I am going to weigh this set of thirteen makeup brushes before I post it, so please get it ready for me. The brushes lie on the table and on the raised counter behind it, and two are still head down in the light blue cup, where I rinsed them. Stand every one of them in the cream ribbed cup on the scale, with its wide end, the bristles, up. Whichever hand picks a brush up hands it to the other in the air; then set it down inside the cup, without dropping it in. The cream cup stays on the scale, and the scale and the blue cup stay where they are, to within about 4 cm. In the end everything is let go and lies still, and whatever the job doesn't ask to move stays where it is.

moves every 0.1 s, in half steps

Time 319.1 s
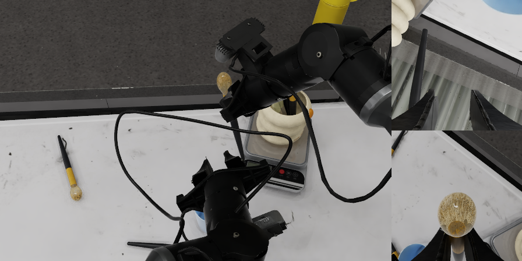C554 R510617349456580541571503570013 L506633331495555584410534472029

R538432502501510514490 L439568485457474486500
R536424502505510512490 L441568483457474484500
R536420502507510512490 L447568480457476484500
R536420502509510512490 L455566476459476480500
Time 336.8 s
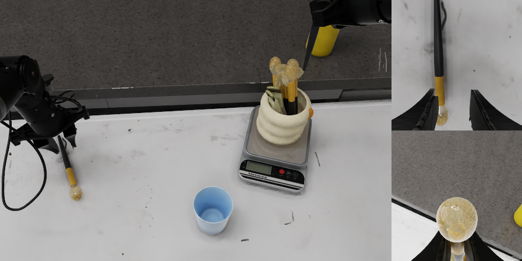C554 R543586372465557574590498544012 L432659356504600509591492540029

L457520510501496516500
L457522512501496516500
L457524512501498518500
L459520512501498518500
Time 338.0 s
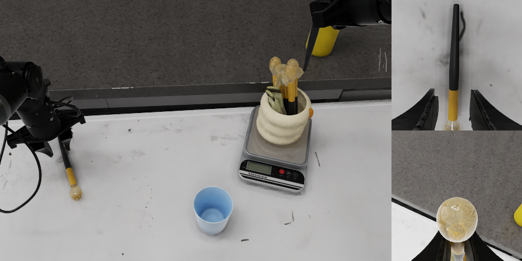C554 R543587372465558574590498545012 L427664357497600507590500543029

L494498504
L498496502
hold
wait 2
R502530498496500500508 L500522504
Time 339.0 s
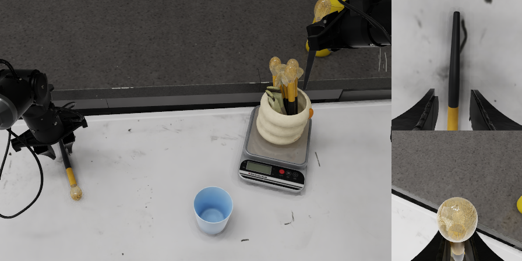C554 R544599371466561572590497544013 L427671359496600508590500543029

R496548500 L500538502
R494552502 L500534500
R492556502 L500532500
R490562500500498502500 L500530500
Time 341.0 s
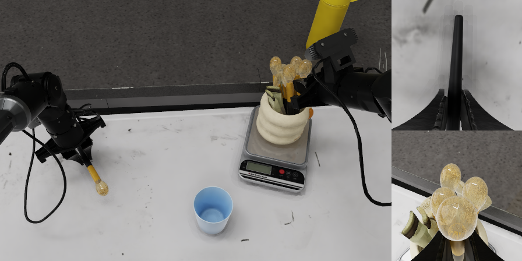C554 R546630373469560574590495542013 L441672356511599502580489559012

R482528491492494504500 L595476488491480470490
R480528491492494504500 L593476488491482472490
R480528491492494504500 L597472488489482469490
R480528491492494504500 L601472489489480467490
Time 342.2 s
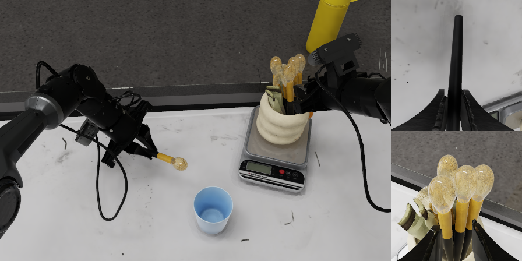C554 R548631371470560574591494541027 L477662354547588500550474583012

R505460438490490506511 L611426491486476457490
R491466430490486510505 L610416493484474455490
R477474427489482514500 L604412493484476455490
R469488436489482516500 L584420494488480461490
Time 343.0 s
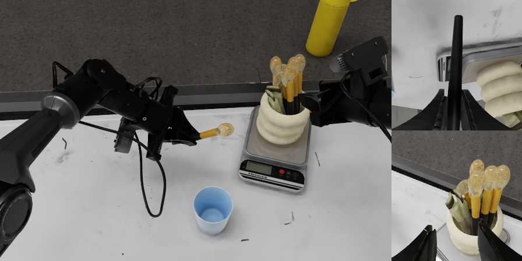C554 R546618355459556572588503548037 L500648355571571503519477596012

R424488444495478528500 L576392492484482455490
R432492453495480526500 L566402491488484461490
R426484453497478528500 L567394489484484457490
R422480454499476528500 L567390487482484457490
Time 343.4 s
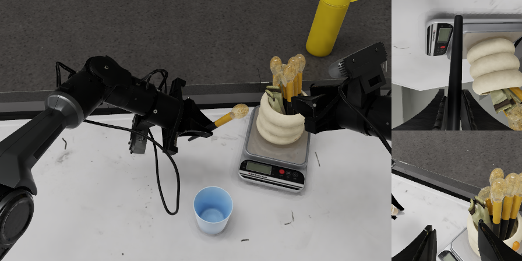C554 R540614350452549573586509551037 L507640355579561505507483598012

R430484459497478526500 L557400489484488461490
R428472463501476526500 L555398487484490461490
R422460460503474530500 L555394483484490459490
R420452460505474530500 L553396482484492461490
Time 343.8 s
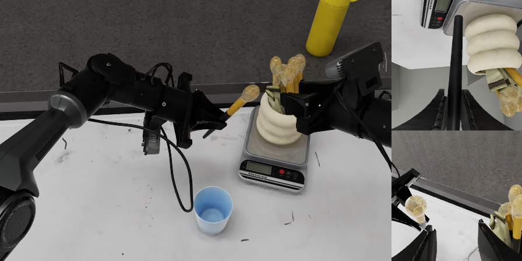C554 R534608347445539574583514554037 L513633354585552506498491600012

R426452461505474528500 L549400480486494463490
R441470467501476522500 L537416482489498469490
R453488472497478516500 L529428485493500474490
R459500474493480514500 L523434489497500478490
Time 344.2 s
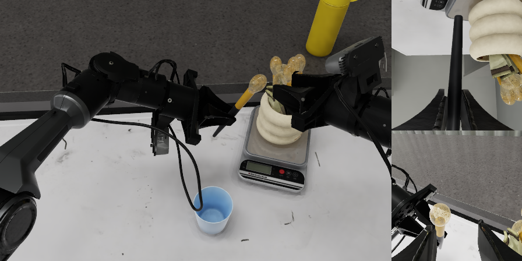C554 R530603346441532574581515557037 L516629354588548506496495600012

R459504476491480512500 L521436489497500480490
R461504476491480512500 L521438489497500480490
R461504476491480512500 L521440487497500480490
R465504478494482510500 L517448489497500482490
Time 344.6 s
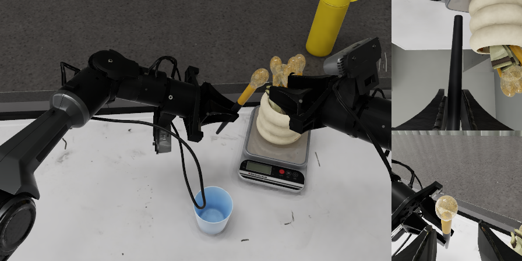C554 R528602344438532572578518559037 L518625353589544507495496600012

R473506485494486508500 L512460491497502486490
R482506489494490506500 L508476494498502490490
R490506494496494502500 L504490494
R494504496 L502498496
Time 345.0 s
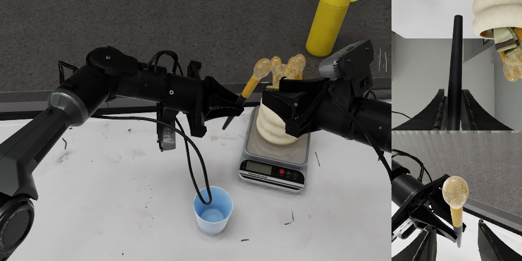C554 R526603342434531568575521563037 L519621353592539506495497600012

R498502500 L500502498
L498506498
L500506498
L500504500
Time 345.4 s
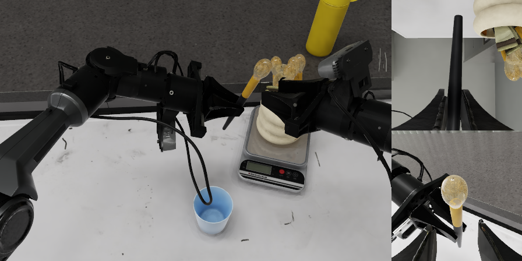C554 R525603342434532568575522563037 L519621352592539506495496600012

hold
hold
R485502511
R471506525
R466506532502502496500
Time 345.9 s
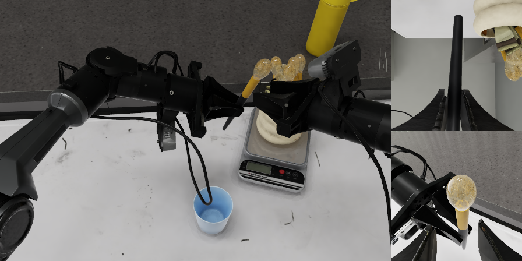C554 R522605344432533566573522564038 L519621352592539506495496600012

R472502537504504496500
R480498533506504498500
R485496527506504498500
R491494522504504498500
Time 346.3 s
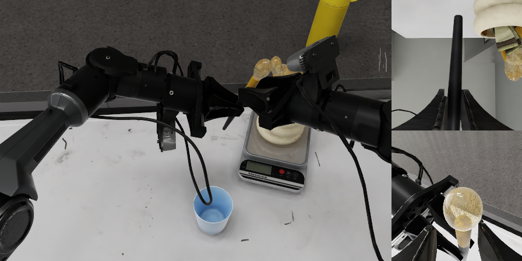C554 R517607348433534566574522564038 L519621352592539506495496600012

R497492516504504498500
R502490510504504500463
R504490506504504500463
R506490506506504500478
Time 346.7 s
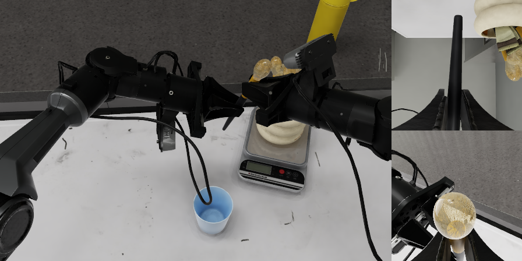C554 R517607349434534567574521563013 L519621352592539505496496600012

R500488500506502500488
R500488500504502500489
R500488500504502500489
R500490500
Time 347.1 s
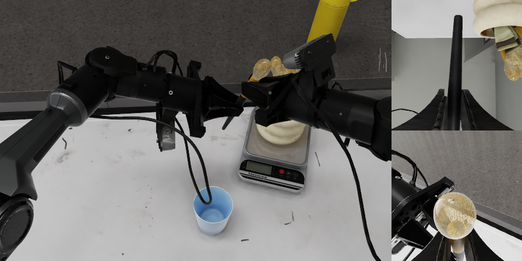C554 R517607349434533567575521563013 L519621353592539506495496600012

R502490500
R502490500 L500500500498500500519
R502492498 L500498500498500500519
R502492500 L480490499500500500514
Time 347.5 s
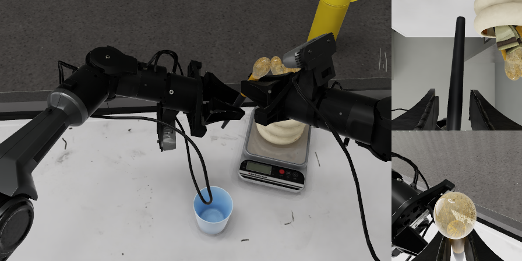C554 R517606349434532568575521563013 L519621352592539506495497600028

R502496500 L456484498
R509490512500498492490 L430480497510500504500
R519480523503496486490 L412476496520500509500
R525464525503494482490 L418486496529502515500
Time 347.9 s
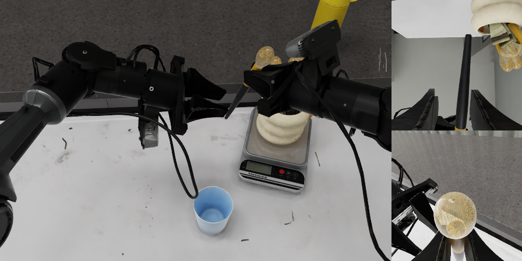C554 R518601351434532568575516565013 L510617351591540508495493600029

R529462521501494480490 L428500497537502522500
R527456515501496480490 L436512499539502526500
R527450513503498482490 L438518501541502528500
R527446515503502486490 L434518509541498528500
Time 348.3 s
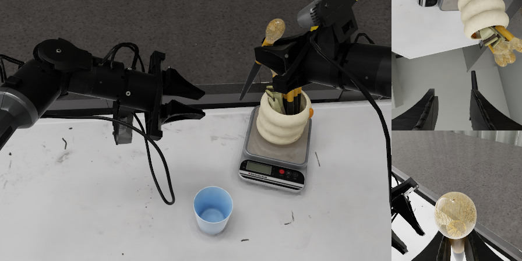C554 R521590352434536566572505569013 L501616349586549513500473596029

R529442517503504488490 L429518513541496530500
R537444526499510488490 L425516517543496530508
R542448534497516488490 L423514516543496530508
R552474550491524488490 L421510516543496532500
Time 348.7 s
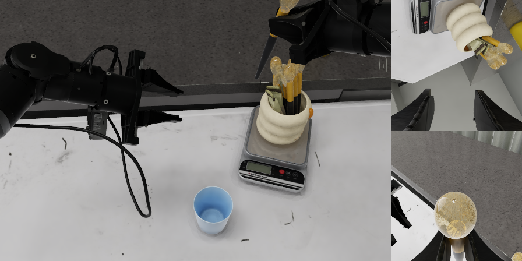C554 R524579353437540567573499569013 L492616348580556524505454589036

R559496565488528489490 L421510516543496532500
R565522575484532491490 L423508516543496532500
R565532575486532491490 L427508517539498532500
R551526560492526494490 L443512517529498525500
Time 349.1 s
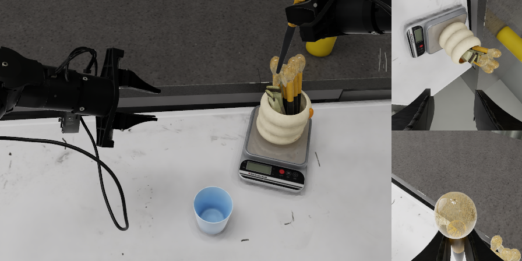C554 R531581361448551569580501560013 L483613348573559535512439578036

R548522554496524496490 L451514518523498521500
R544516550498522496490 L457516518519496521500
R544514548498522496490 L457516518519496519500
R542512546500520496490 L459516518517496519500
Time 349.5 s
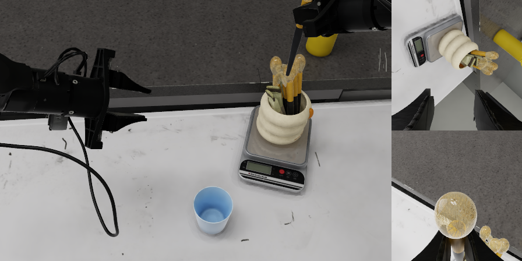C554 R535585365454556569584502555012 L479613347570560539516434573036

R536506538504518496490 L465518520513496517500
R534502536506516496490 L469520521511496515500
R534498534506516496490 L469520521511496515500
R534496534506518496490 L467520520511496515500
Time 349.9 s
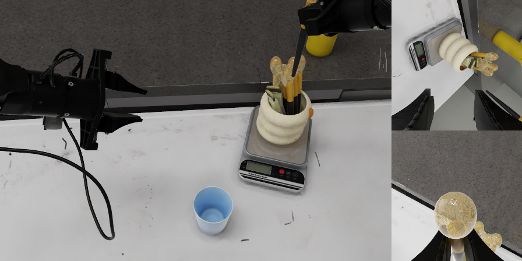C554 R538587367457558569585501552013 L478612346568561540518432571036

R536498534506518496490 L467520522511496515500
R536498534506518496490 L467520522511496517500
R534496534506516496490 L469520523511496515500
R529494529508514498490 L471520521509496514500
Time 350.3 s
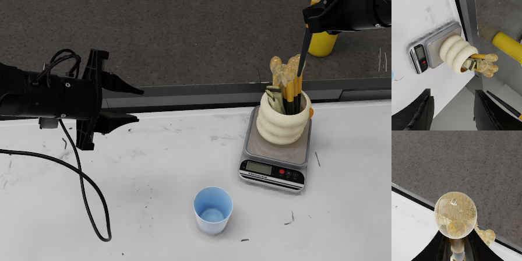C554 R540587369461560570587501549013 L477612346567561542520431570036

R525492527508512498490 L473520523509496512500
R523492525510510498490 L475520523507496512500
R523492525510510498490 L475520523507496512500
R521492525510510498490 L475520523508496510500
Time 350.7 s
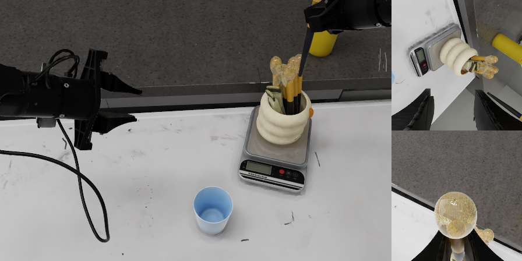C554 R540587369461560570588501548013 L476612347566561543521430569036

R521492523510510498490 L479518519506496508500
R519492523510510498490 L487514513504498506500
R513492519508508500490 L494512508
R507496512504504500490 L498510504
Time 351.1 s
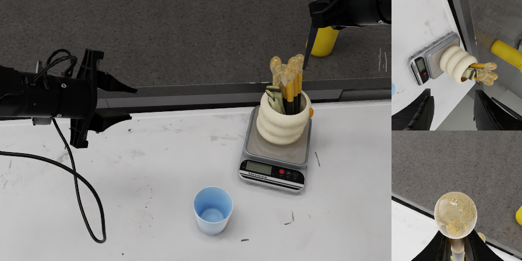C554 R542587371464558573589498545013 L473614349564562546522429566036

R504500506 L500506502
hold
R500496500
R500496498
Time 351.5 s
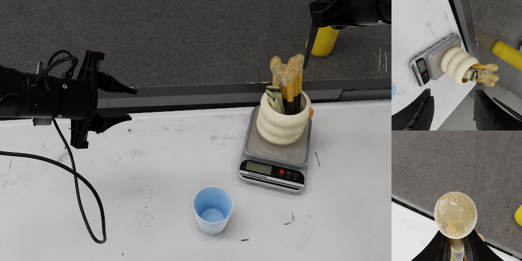C554 R543587372464558573589499545013 L473615349563563545523429567036

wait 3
R500528498496500498508
R502558496490500494500
R502558496490500494500
R500562494494498494500
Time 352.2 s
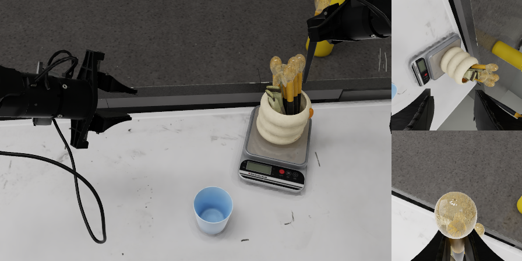C554 R544596372467563571590499543013 L473615349563563545523429567036

R496566496
R494552496
R492550496
R492552496
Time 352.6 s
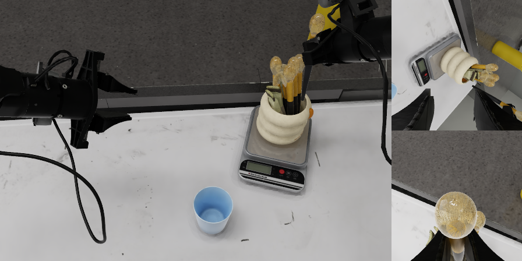C554 R545608372468564570590498543013 L473615349563563545523429567036

R490558494
R490558494
R490552494
R490544496
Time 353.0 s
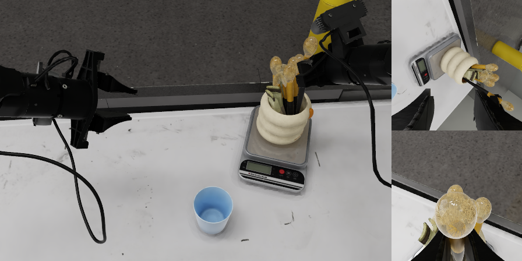C554 R545619372468563571590498543013 L473615349563563545522429567036

R490540496
R490540494
R488542493
R488544493
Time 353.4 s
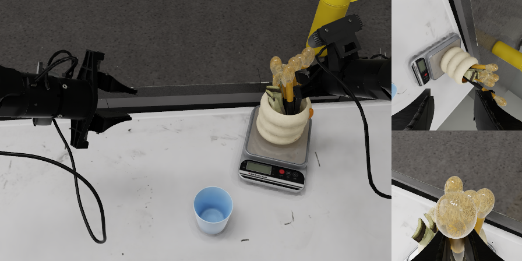C554 R545624372468561572590497543013 L473615349563563545522429567036

R486542493496496500500
R486542493494496500500
R488538493494494500500
R488536491496494502500
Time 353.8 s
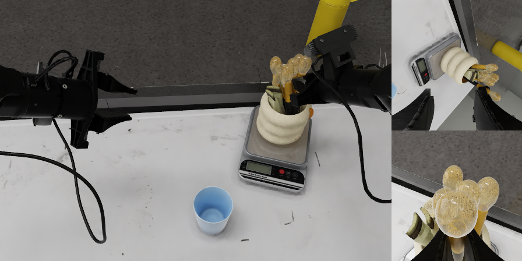C554 R545629372469562572590496542013 L473615349563563545522429567036

R486534491496494502500
R486532491496494502500
R486530491494494502500
R486530489494492500500
